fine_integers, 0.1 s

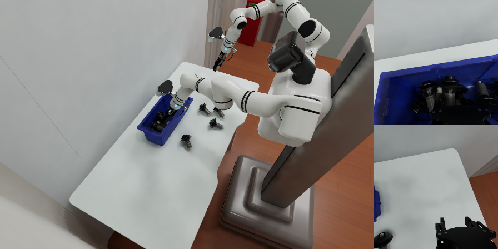R 387 -368 162, 24 -11 -97, -27 -96 4, 52. L 530 65 82, 44 7 -89, -13 -98 -14, 36. Camera 127 691 971, 25 -56 -79, -92 -40 0
38734,-36763,16220,30139,-4137,3880,5171,53034,6457,8162,-29425,2411,-6793,3577

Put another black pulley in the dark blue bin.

38720,-36743,16202,30145,-4118,3865,5150,52867,6356,7993,-29434,2448,-6752,4088
